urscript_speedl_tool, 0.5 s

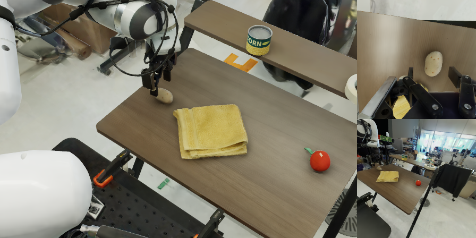R -50 880 951, -1 100 -3, 48 3 88, 69. Camera 943, 0 73 68, 100 0 0

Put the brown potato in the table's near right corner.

speedl(in_tool([0.000, -0.002, 0.050, 0.00, -0.01, 0.00]), a=5)
rq_move(61)
